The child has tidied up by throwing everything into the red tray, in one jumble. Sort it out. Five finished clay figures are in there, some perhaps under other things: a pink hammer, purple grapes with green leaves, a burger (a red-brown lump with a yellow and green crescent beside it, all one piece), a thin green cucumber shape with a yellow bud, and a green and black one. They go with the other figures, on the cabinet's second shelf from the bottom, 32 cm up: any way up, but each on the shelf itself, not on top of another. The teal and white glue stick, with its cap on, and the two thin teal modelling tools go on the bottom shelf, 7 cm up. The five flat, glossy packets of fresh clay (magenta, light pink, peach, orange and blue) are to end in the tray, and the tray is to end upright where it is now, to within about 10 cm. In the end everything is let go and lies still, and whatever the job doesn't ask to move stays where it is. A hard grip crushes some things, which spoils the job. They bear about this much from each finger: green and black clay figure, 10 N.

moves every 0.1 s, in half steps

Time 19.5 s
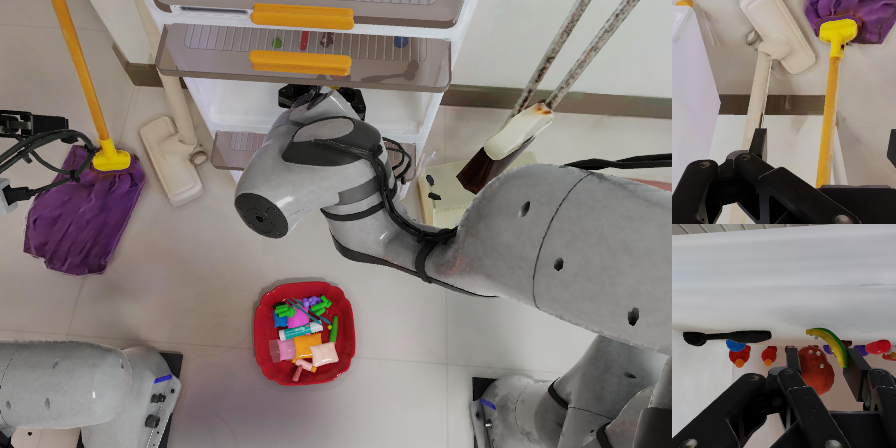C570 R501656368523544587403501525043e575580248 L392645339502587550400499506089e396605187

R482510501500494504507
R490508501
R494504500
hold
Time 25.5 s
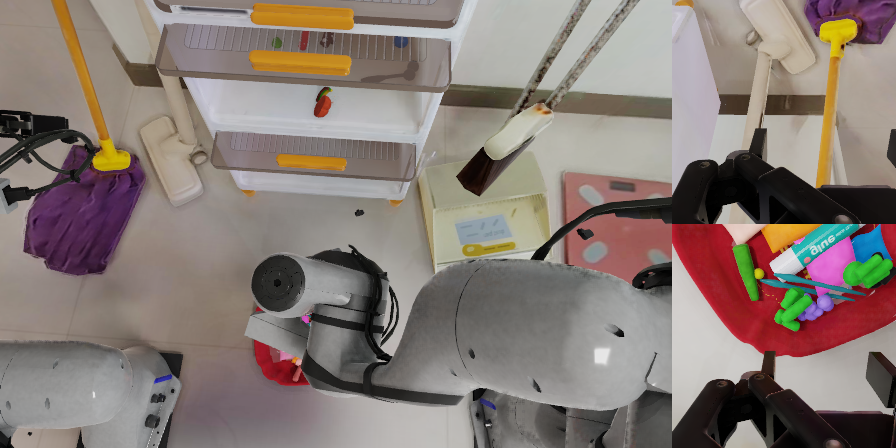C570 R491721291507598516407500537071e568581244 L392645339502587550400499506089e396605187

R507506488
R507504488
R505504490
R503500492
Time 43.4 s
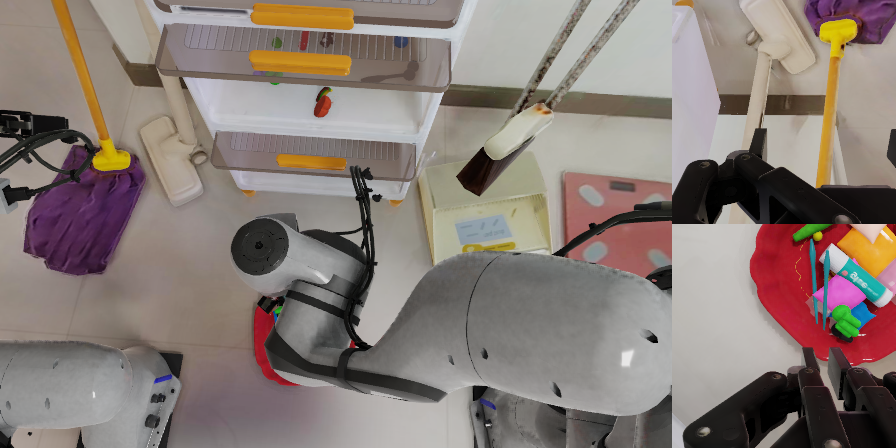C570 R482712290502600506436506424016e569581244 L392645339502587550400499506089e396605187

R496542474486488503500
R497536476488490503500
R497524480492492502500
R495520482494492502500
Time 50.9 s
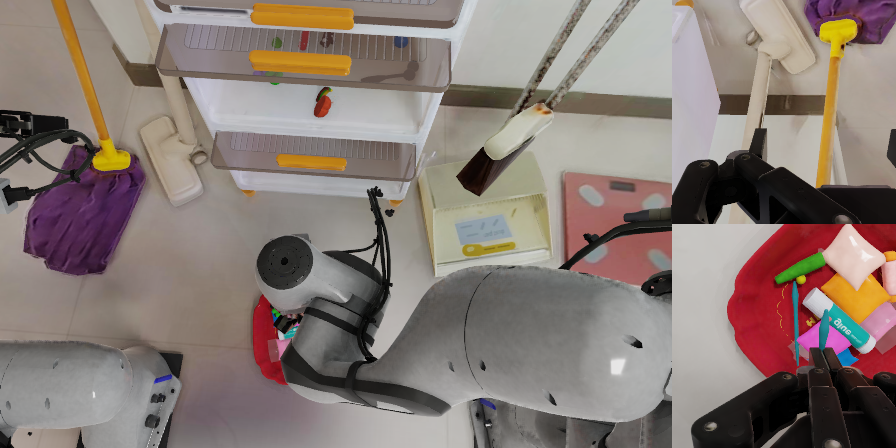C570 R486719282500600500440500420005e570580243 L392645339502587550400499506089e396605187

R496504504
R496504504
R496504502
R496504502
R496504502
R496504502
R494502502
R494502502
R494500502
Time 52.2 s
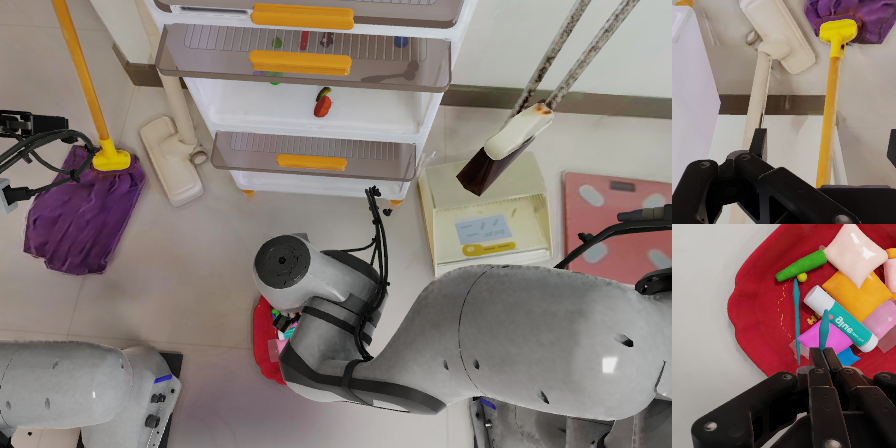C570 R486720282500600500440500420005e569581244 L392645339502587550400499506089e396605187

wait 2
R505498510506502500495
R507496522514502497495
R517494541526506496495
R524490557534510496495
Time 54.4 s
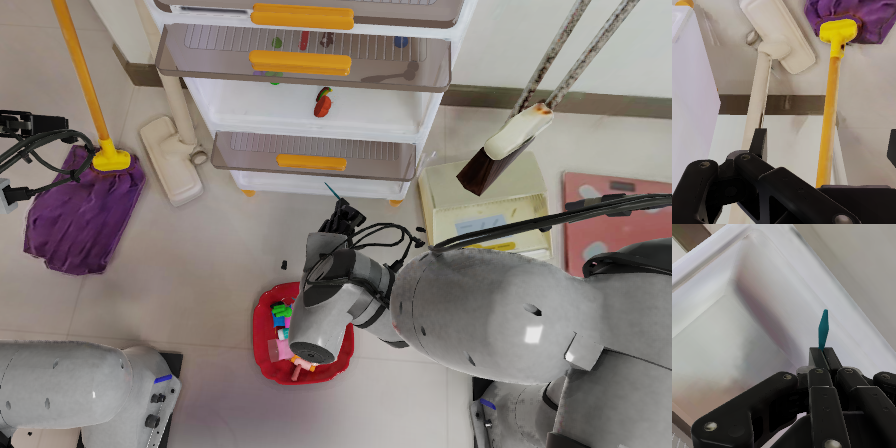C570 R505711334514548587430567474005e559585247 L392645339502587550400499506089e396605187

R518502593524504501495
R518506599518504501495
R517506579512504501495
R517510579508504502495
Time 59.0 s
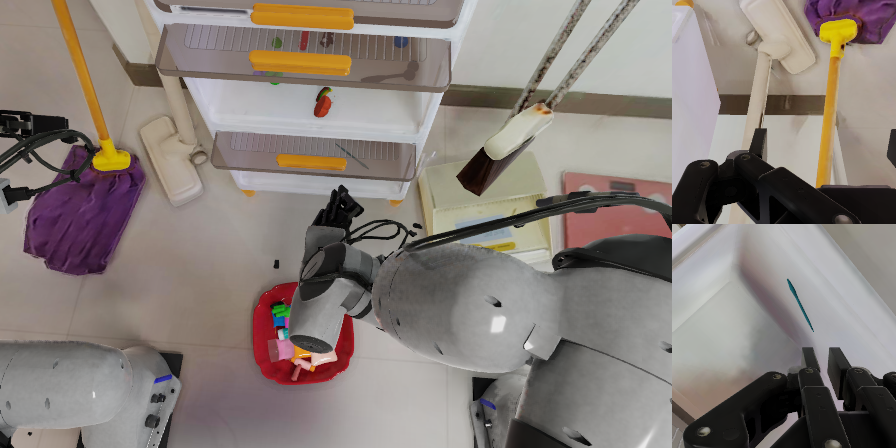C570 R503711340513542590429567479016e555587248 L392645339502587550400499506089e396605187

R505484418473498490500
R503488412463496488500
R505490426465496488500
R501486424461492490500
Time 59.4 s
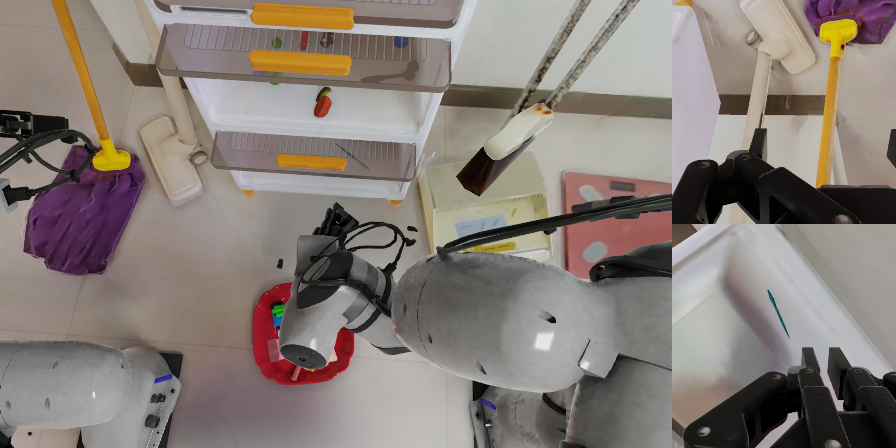C570 R501710330512554583432565468016e562584246 L392645339502587550400499506089e396605187

R501488422455490489500
R499490414449488489500
R497488412447486489500
R497488412445484491500
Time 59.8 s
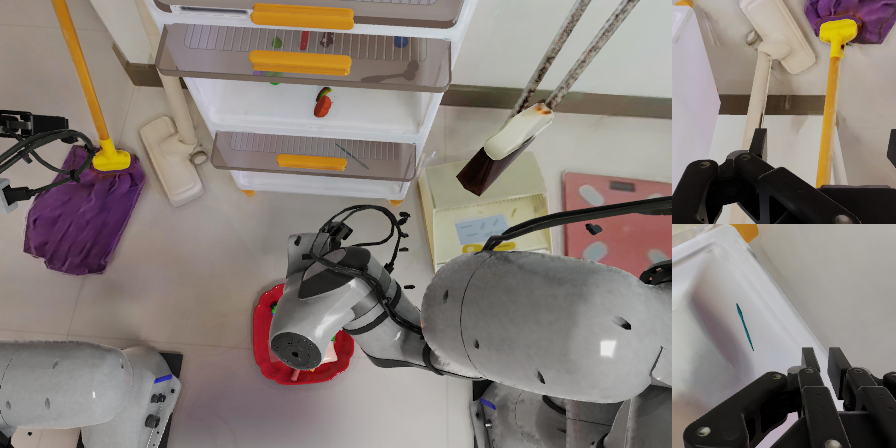C570 R498710319510571569436558450016e570581245 L392645339502587550400499506089e396605187

R497490412445482491500
R497492412445482493500
R495492412445480493500
R495494412446480495500
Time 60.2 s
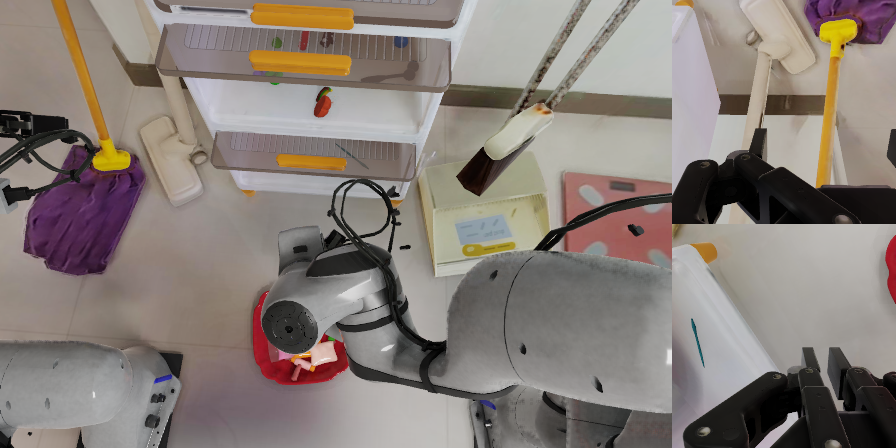C570 R496709309508585552441546433016e576579243 L392645339502587550400499506089e396605187

R492494410446478497500
R490494406446476499500
R488494407444476501500
R488496407446476503500
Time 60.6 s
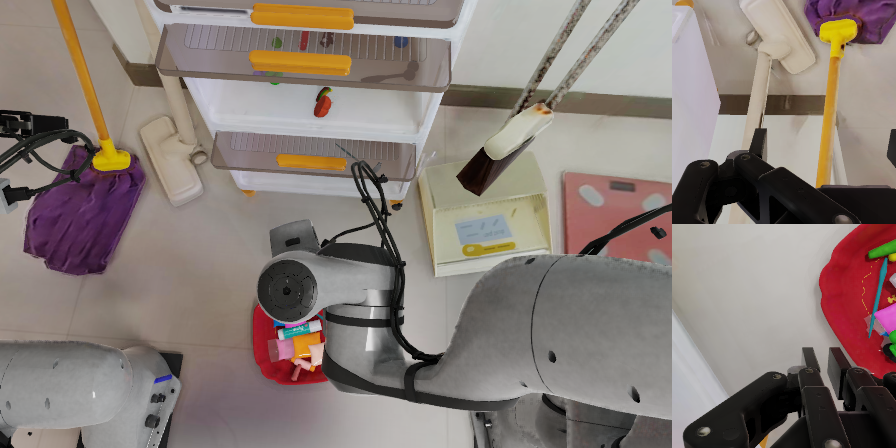C570 R492707295504597525450524417016e580578243 L392645339502587550400499506089e396605187

R488496411446474505500
R493504420454468509517
R496510428461464514517
R502520442471458520515
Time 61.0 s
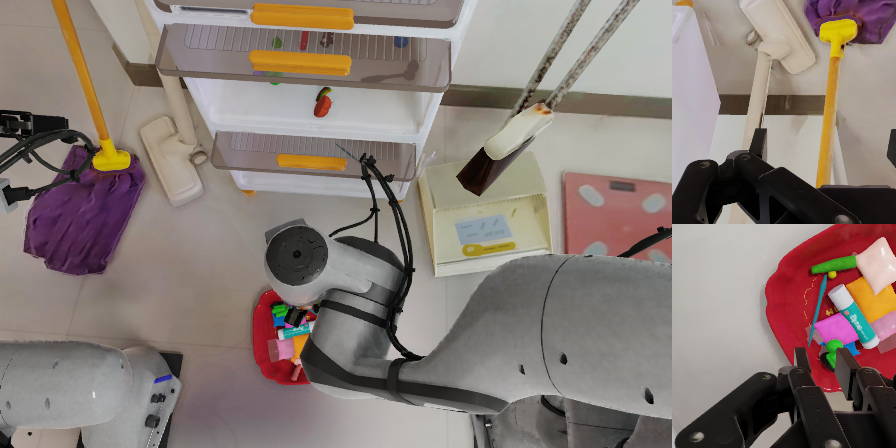C570 R489708286497600505462503408030e582578243 L392645339502587550400499506089e396605187

R503528452482456527506
R508532459488454531500
R508534463492454533500
R508534463496454534500
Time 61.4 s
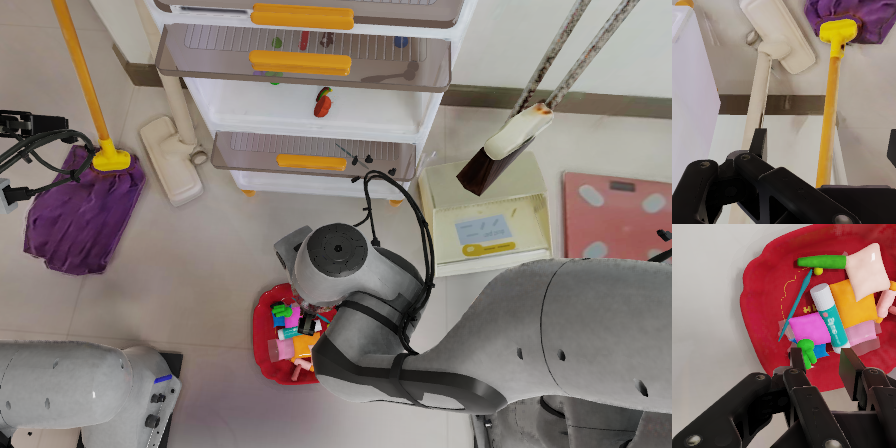C570 R489712282484599498481495402033e583578243 L392645339502587550400499506089e396605187

R506532466498454534500
R508532467502458534500
R506528472502462530500
R507524478504468526500
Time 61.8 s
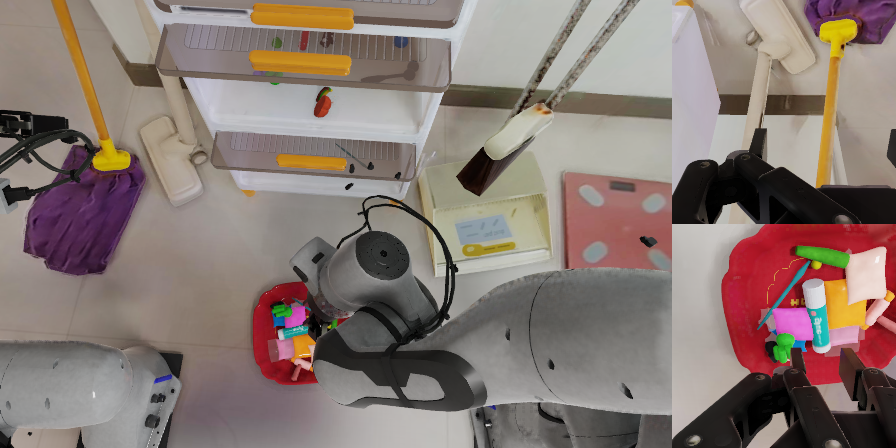C570 R489717278467594492504493400033e582578245 L392645339502587550400499506089e396605187

R505522482505472522500
R503520486507474520500
R501520490507476520500
R500520494507478516500
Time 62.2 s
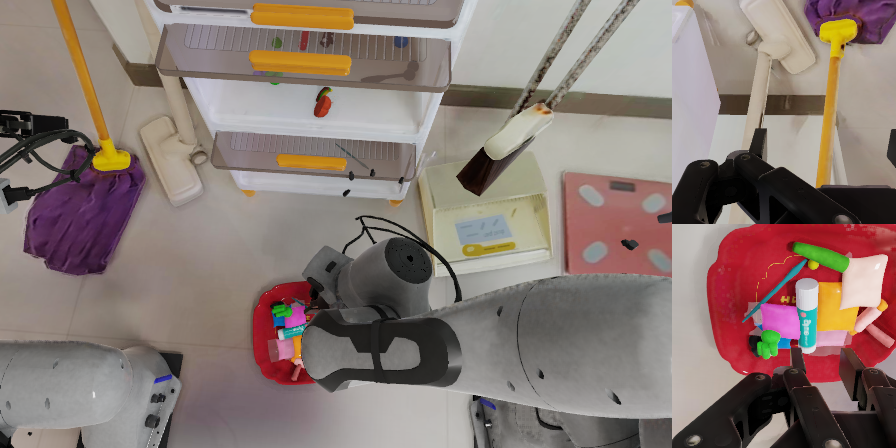C570 R490720275459590489517496402033e581578246 L392645339502587550400499506089e396605187

R496516498509482515500
R492510500507486510500
R490506501504492506500
R490502499502494504500
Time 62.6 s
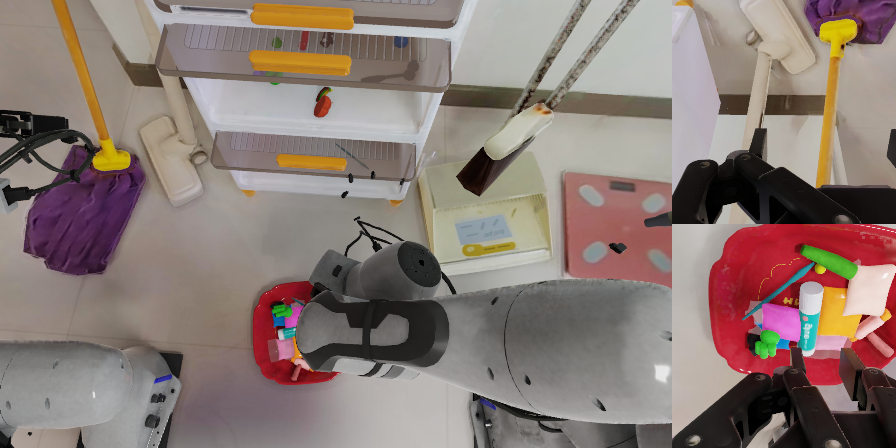C570 R490721275456589490522500403033e579579245 L392645339502587550400499506089e396605187

R490500499
R492500498
R492502498
R494502498
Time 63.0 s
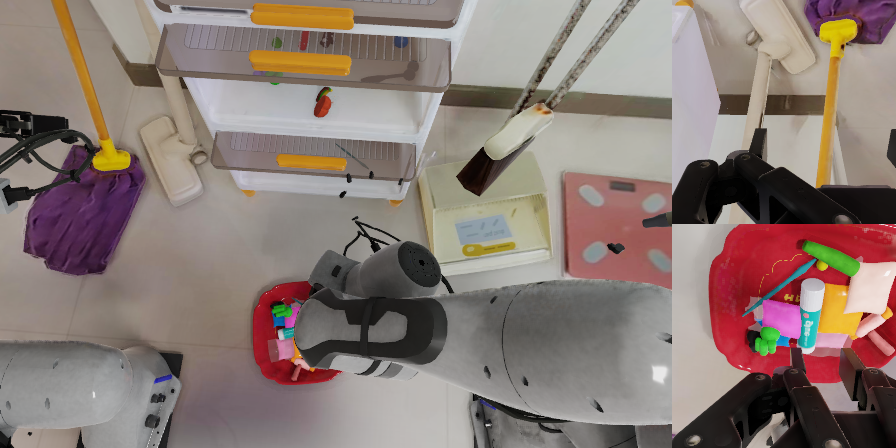C570 R489721275455588489524500403033e578579245 L392645339502587550400499506089e396605187

R496502498
hold
hold
hold
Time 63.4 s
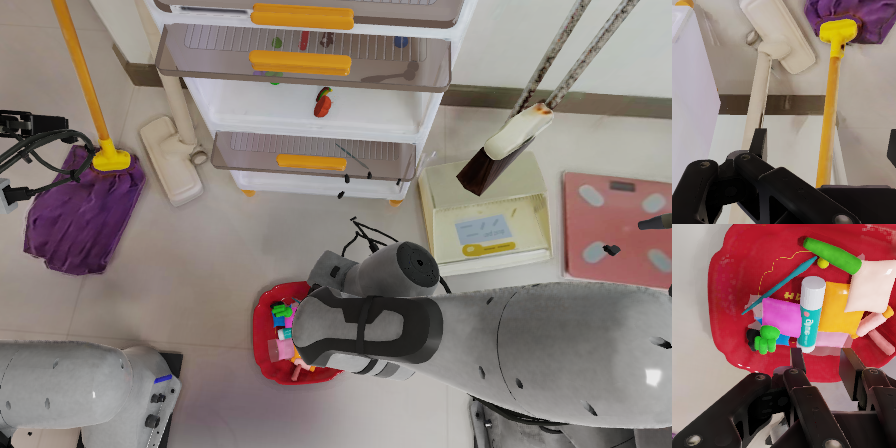C570 R489721275454588489524500403033e577579244 L392645339502587550400499506089e396605187

hold
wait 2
R504518502
R506536504
R506556506
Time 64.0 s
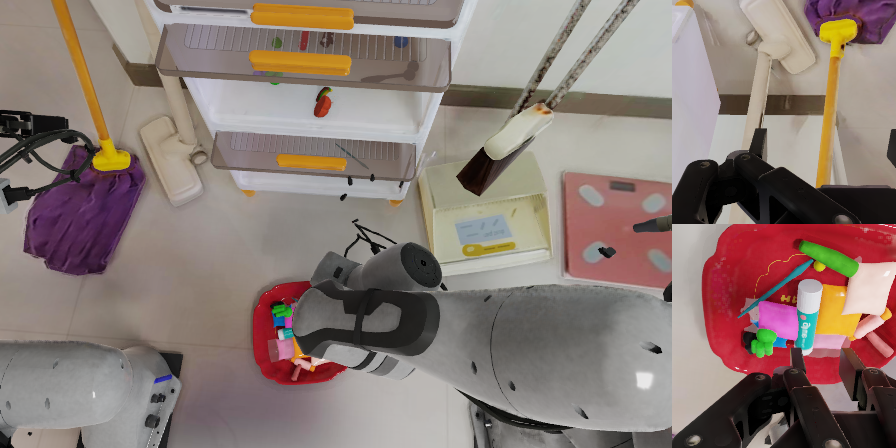C570 R489723274453587488524499403033e574579243 L392645339502587550400499506089e396605187

R505572510
R495572508504498496500
R489570511506498494500
R485560509506498494500
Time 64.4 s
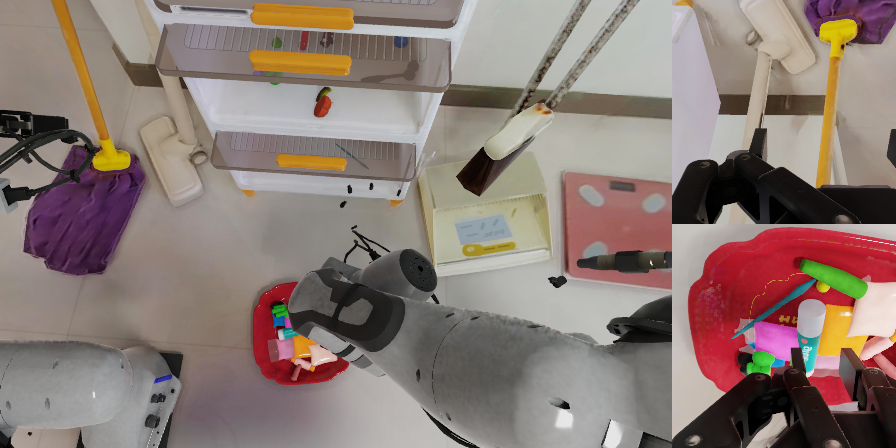C570 R488731274452587487524499403033e562583235 L392645339502587550400499506089e396605187

R484552507504500494500
R488548505
R490544505
R496532506
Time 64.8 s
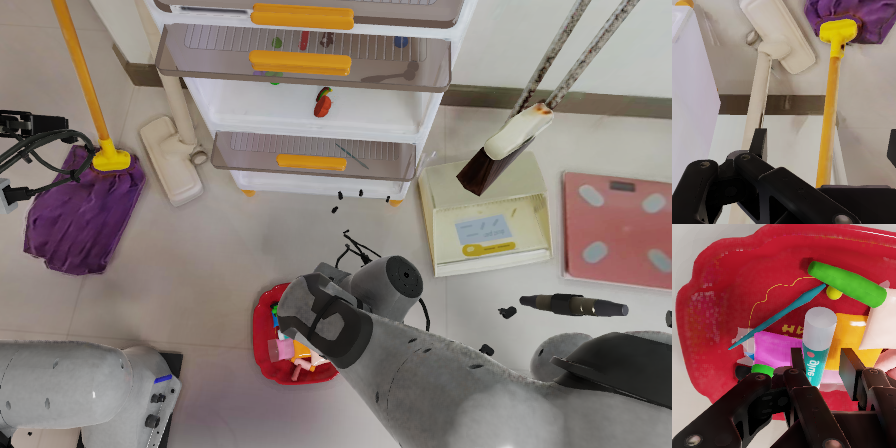C570 R485737274454588488524500403033e553587229 L392645339502587550400499506089e396605187

R500522506
R504514506
R506510504
R508508502
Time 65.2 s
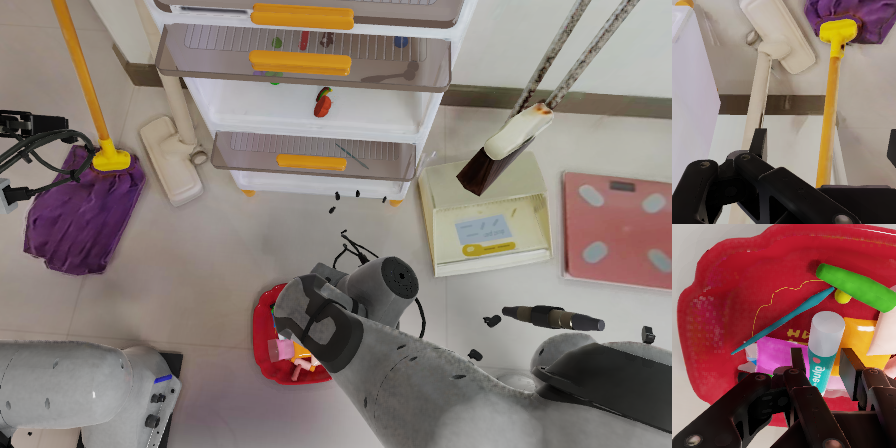C570 R485738275454588489525501403033e551588228 L392645339502587550400499506089e396605187

R508508500
R508508500498500498467
R506506498500500498467
R504504496500500500469
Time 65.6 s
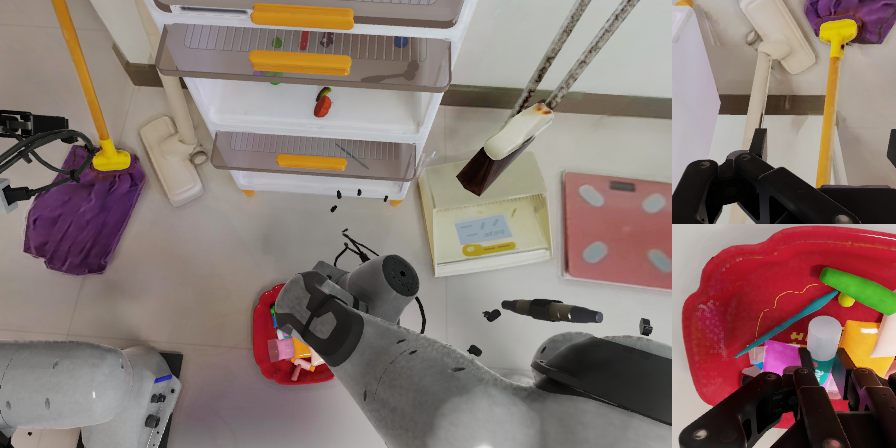C570 R485739275454588489524500403021e550588229 L392645339502587550400499506089e396605187

R508506494500498498478
R508506494500498498479
R508506494500498498479
R508504494
R508504494
R508504494
R508504494
R508490494
R508476494
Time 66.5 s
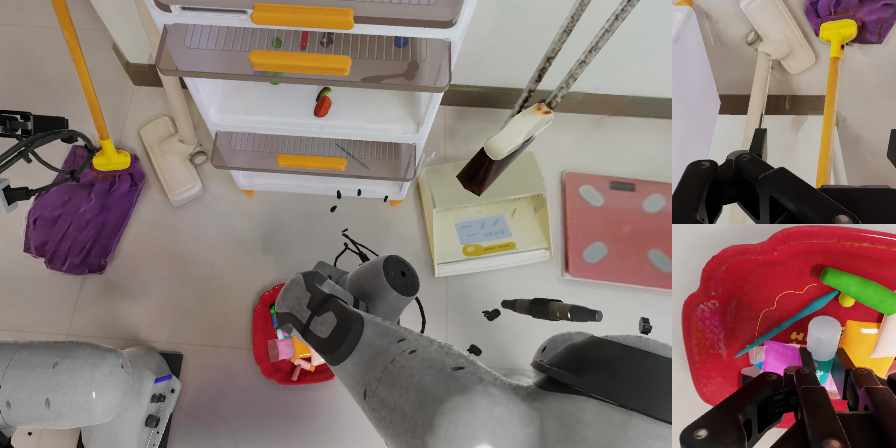C570 R485739275454588489524501403021e551588230 L392645339502587550400499506089e396605187

R508458494
R508438494
R504410494
R503388492
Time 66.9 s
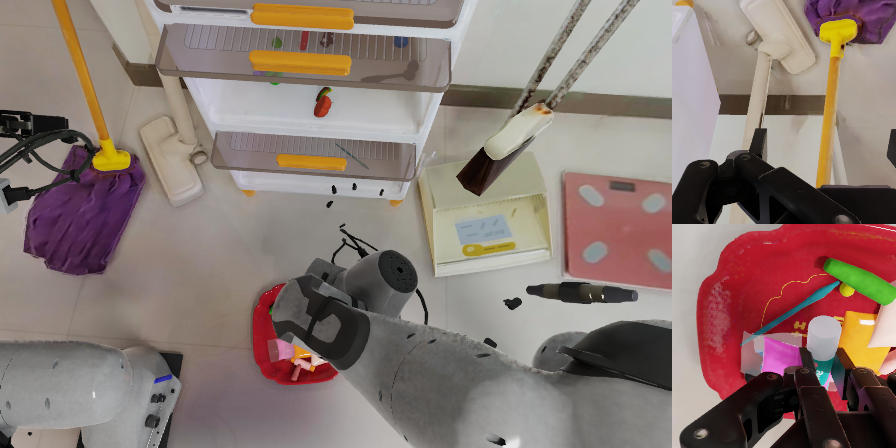C570 R485733276457590490527502404021e557585233 L392645339502587550400499506089e396605187

R503390488496506504490
R503400484494506506490
R507430480492506506490
R509456481492504504490
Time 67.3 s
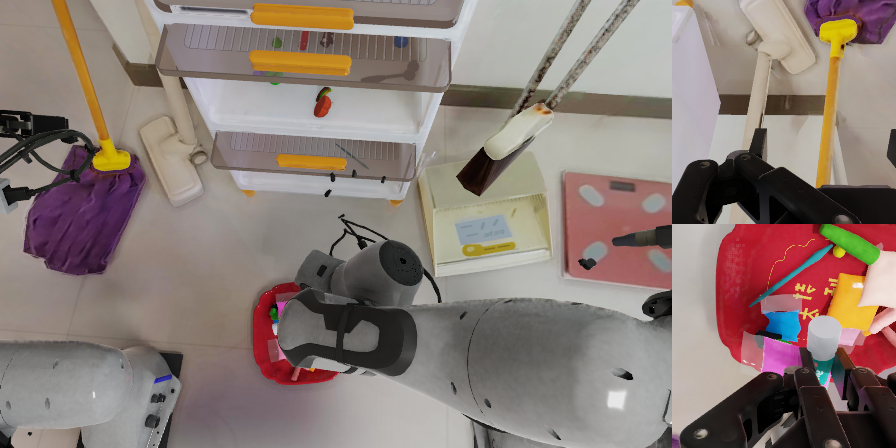C570 R485722276456589489526502403021e572580241 L392645339502587550400499506089e396605187

R509474485494504504490
R508486494
R506490498
R504490500
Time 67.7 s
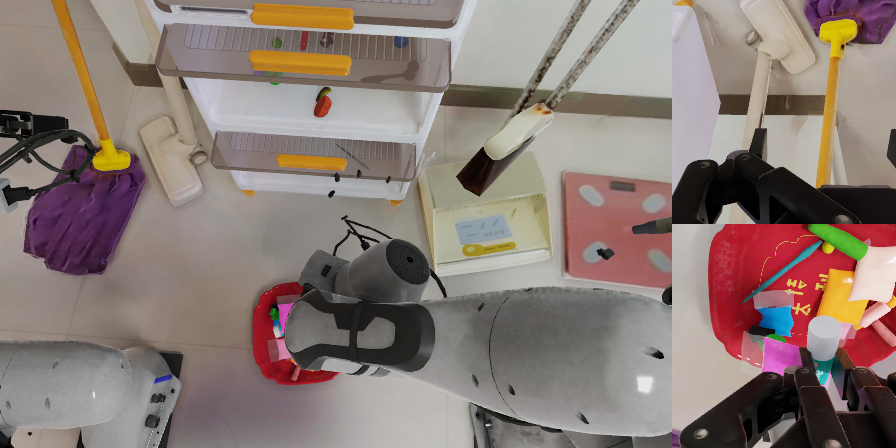C570 R486720275455588488526500403021e576579243 L392645339502587550400499506089e396605187

R502490498
R500492496
R500494494
R500498498
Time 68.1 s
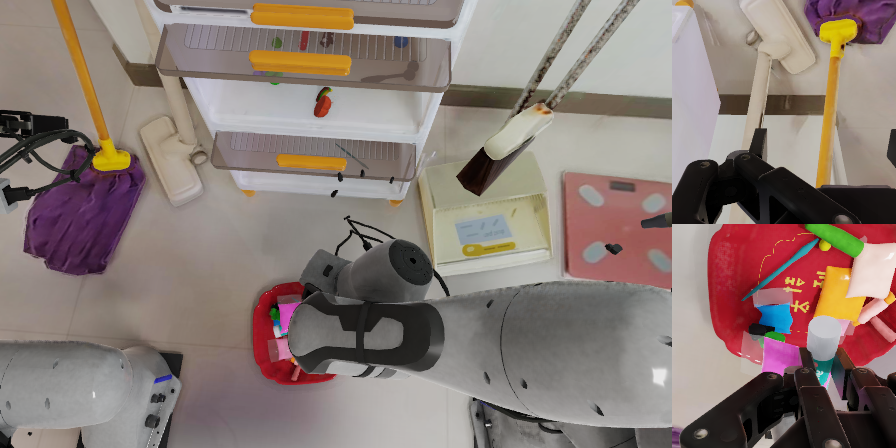C570 R486719275454588488524500403021e578579245 L392645339502587550400499506089e396605187

hold
hold
hold
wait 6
R502504502506494498490 L518506493498498498475
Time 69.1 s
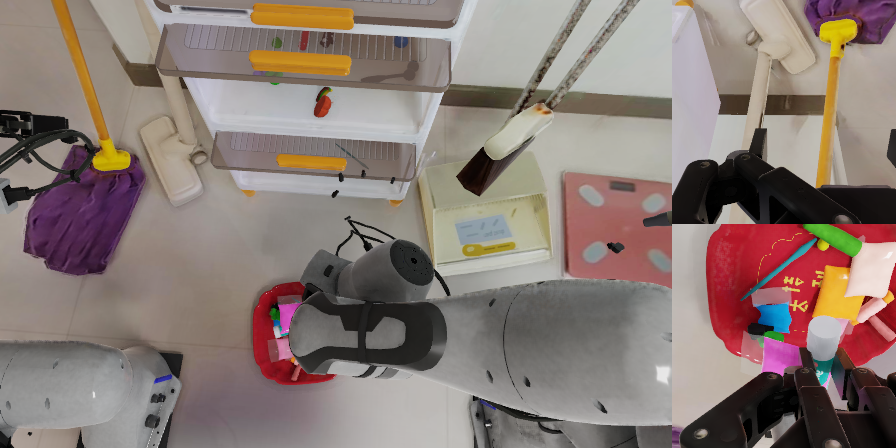C570 R486719274454588488524500403021e578579245 L392645339502587550400499506087e396605187

R504504502510490497490 L537514486496494496475
R506504502512484497490 L565522476492490493478
R508506498514482497490 L586532469489488491488
R510506497514480497490 L592534464489488489500
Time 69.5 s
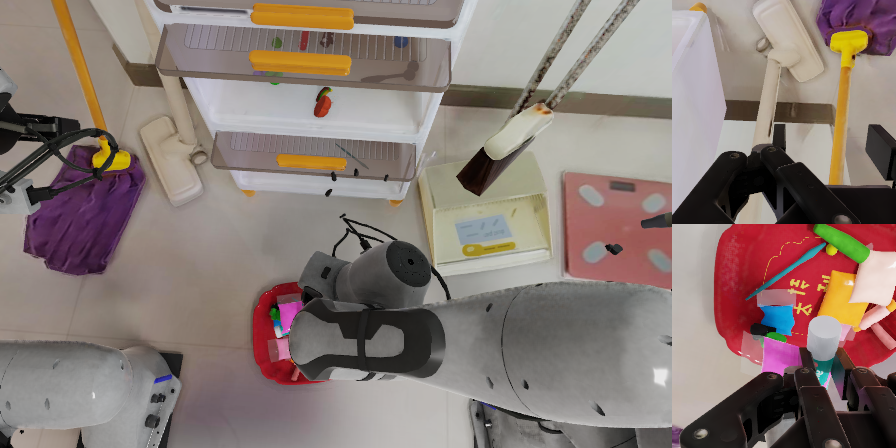C570 R486719275456589490530504405021e578579245 L399647337502588547400501503063e397605187

R512506495514480497490 L594536460489486489500
R512506495514480497490 L593538456489486489500
R512504497514480497490 L595538456489484489500
R510504497512482499490 L576532463491488491500
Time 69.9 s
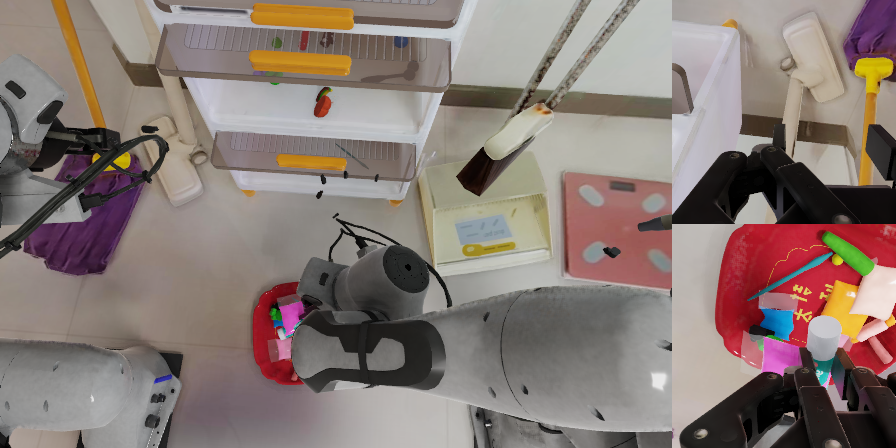C570 R487720275458590492538509408021e578579244 L412652332503591542400505496063e396606186

R512502497510482499490 L574532463491488491500
R512502497510482499490 L578534461489486491500
R512502495512482499490 L587538457487484489500
R510500495510484499490 L572532463489486491500
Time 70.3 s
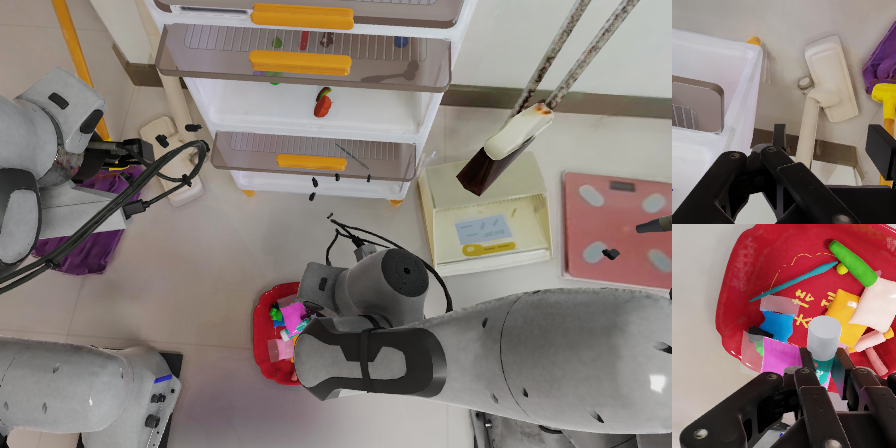C570 R489721275460591494545514412021e578579244 L423655328504593538401509490063e396606186

R510500495510484499490 L572534463489486491500
R512500495510482499490 L574538463487486489500
R512500495510480499490 L584544459483484487500
R512500497508484500490 L570540466485486489500
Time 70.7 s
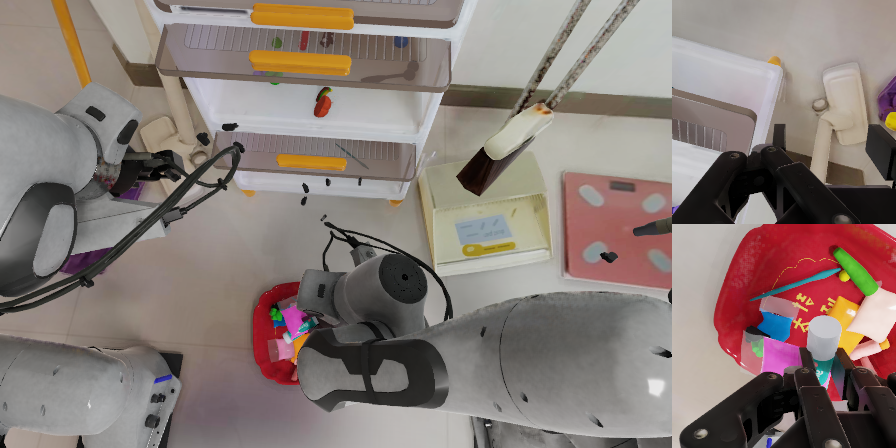C570 R489721275462592496551517416021e578579244 L434659323507594533402513484063e395606186

R512498497508484500490 L570544464483484489500
R514498499508482500490 L572546461481484485500
R514498499508482500490 L579552457479482483500
R514498499506486500490 L566544464481486487500
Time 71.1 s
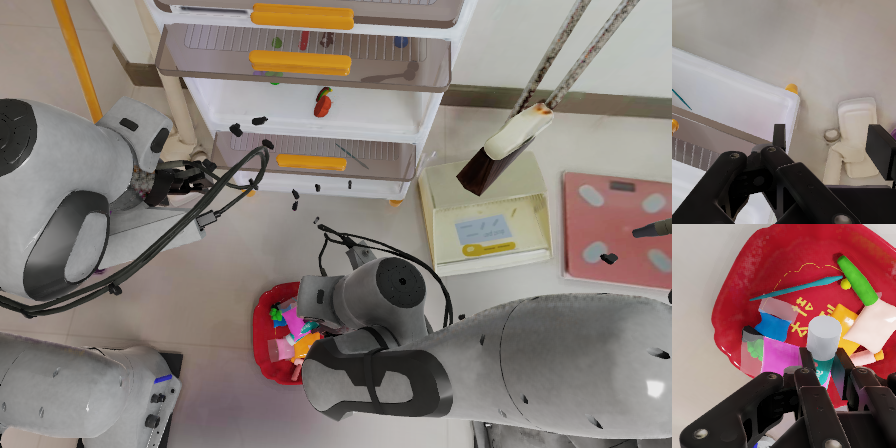C570 R490722275464593497558520421021e578579244 L444665318511596526405518476063e394604188

R514496497506484500490 L564548460479484485500
R514496497508484500490 L565552456475482484500e503478520
R514496497508482500490 L569558452473480482500e503478522
R516498497508482500490 L567564448471478480500
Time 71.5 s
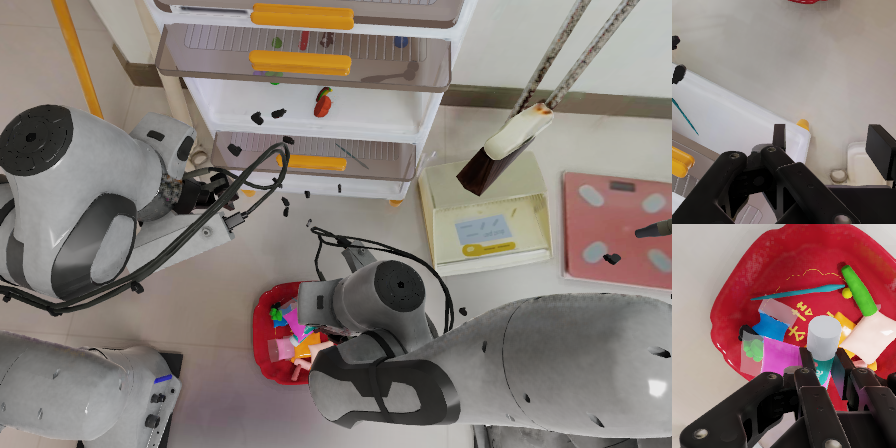C570 R491722275465594499566523428021e578579244 L453671313517597516408522466063e394601191

R516498497510480499490 L565570446469478478500
R516498497508484500490 L551560453473480480500
R518498497510480497490 L547564453469480478500
R518498497510478497490 L545568451466478476500
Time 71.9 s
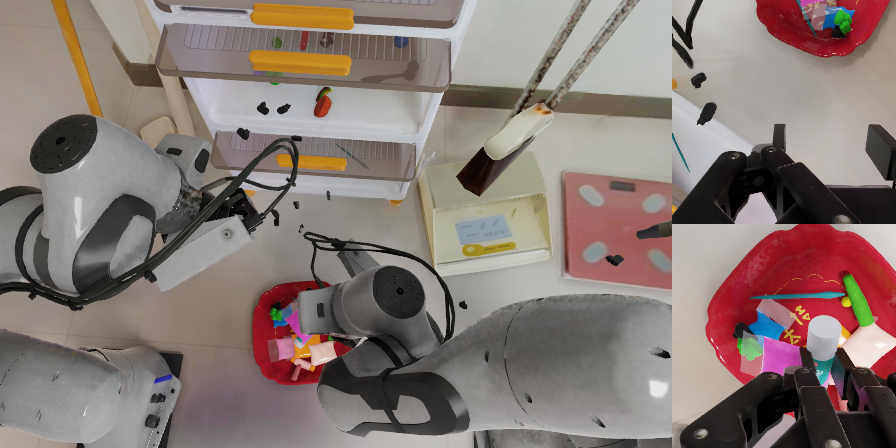C570 R492723275467594501573526437021e579579244 L461680305527596503414525455063e394597195

R516496497506484498490 L536556464475482482500
R518496497508484498490 L534560462471480480500
R520498497508482498490 L533564458466478476500
R522498497510478497490 L537572452460476472500e499460556
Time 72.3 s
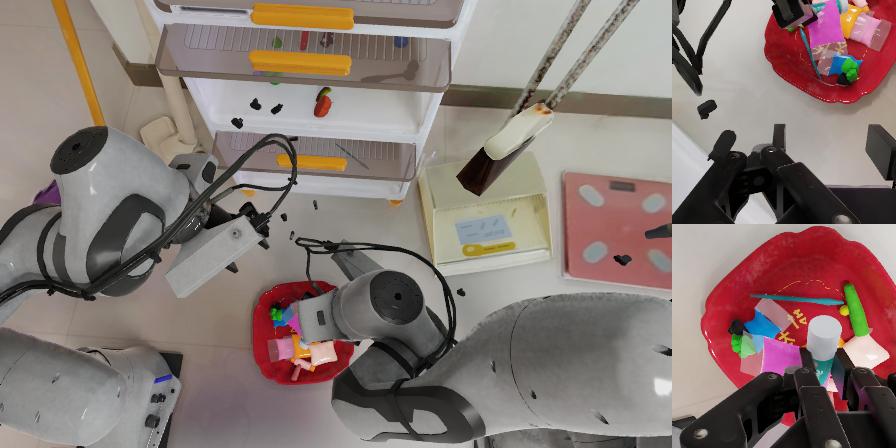C570 R494723275469595503580528447021e580578243 L466688298537592490422525443063e393593201

R522500497512476495490 L537578448458476473500e504452572
R520500497510478495490 L537582448456478475500
R520498497508482496490 L537582448456480475500
R518498499504490498490 L537582448454480475500
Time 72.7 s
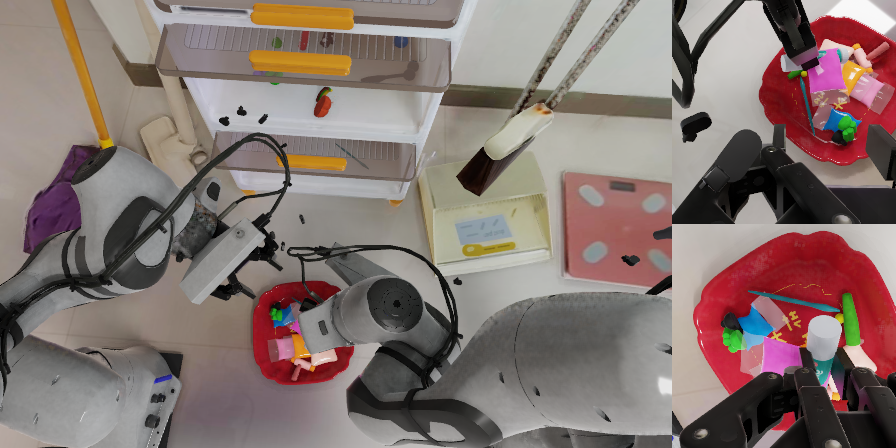C570 R495723275471596505587528459021e580578243 L472698290551583475432520430063e395587211

R514496499 L535582450454482477500
R512496499 L524564466465486484500
R512496497 L520560475475490490500
R512496497 L523554481481492491500
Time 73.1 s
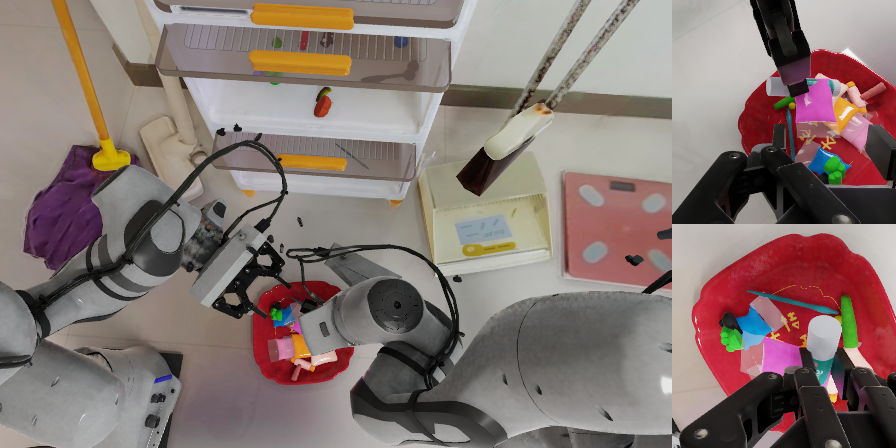C570 R496723275472596505588528461021e581578243 L475707283559572464438512422063e399580226

R510496497 L525548484488494493500
R508498500 L525542486490496495500
R504498498 L521538491492498497500
L516526497
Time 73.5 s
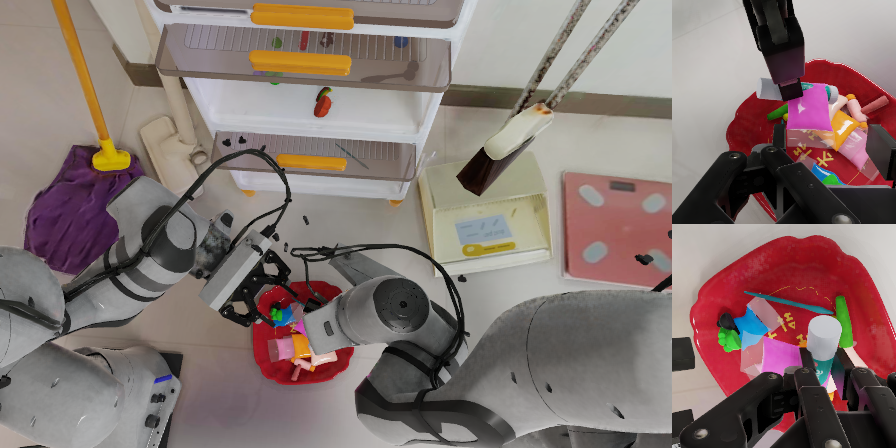C570 R497723275471596505587529460021e582578243 L478712280562568461440509420063e402578236

L514524499
L512522501
L512522499
L512524497
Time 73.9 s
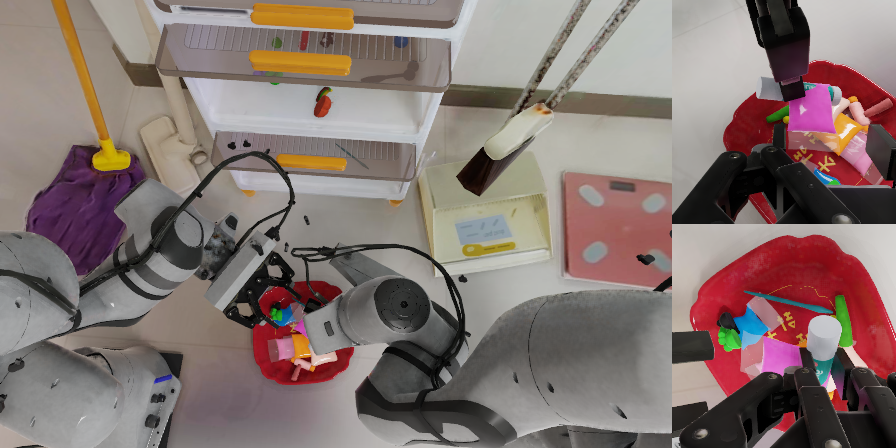C570 R497723274471596505587529460021e583578243 L480715279562567459440507420063e405577242

L512524497
L510522497
L508518500
L506514502
